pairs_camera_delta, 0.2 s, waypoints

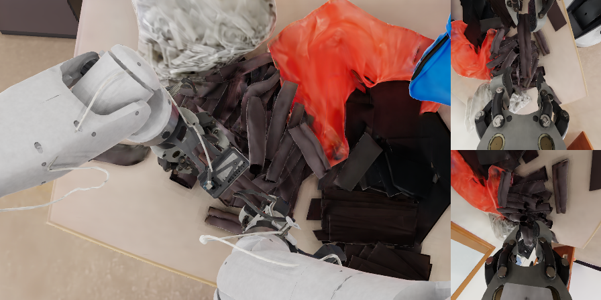R 67 92 953, 11 -31 94, -60 73 32, 24. L -29 11 917, 45 33 83, -68 73 8, 47. Camera 1123, 0 -24 -97

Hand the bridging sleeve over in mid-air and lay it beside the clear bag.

R: position x=+0 y=+0 z=+0 rotation rx=+0.0 ry=-0.1 rz=+0.0 grip=-24 | L: position x=+9 y=+8 z=+22 rotation rx=+0.3 ry=+0.9 rz=-0.8
